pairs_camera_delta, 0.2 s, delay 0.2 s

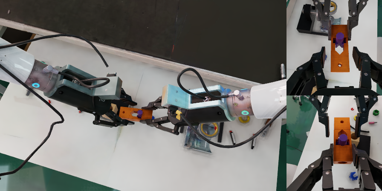R 6 55 645, -77 15 62, 11 -92 37, 32. L -33 50 647, 68 34 65, -11 92 -37, 52. Camera 931, 0 -35 -94

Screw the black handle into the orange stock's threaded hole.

R: position x=+0 y=+0 z=+0 grip=-32 | L: position x=+0 y=+0 z=+0 grip=-52
